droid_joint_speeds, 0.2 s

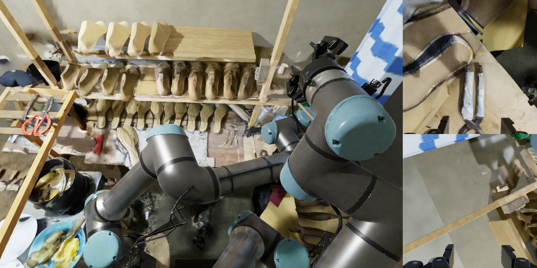R joints 54 -136 100 -121 -61 -75, 372 -252 689, 93 -8 -35, -28 47 -84, 59. L joints 23 -45 58 -102 -85 -112, 442 -353 106, 8 6 -100, -70 71 -1, 65. Camera -91 -33 1047, 56 4 -83, 4 -100 -1

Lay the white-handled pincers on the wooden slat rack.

[0.00, 0.00, 0.00, 0.00, 0.00, 0.00, 0.32, 0.01, 0.00, 0.03, -0.05, -0.02, 0.01, 0.26]
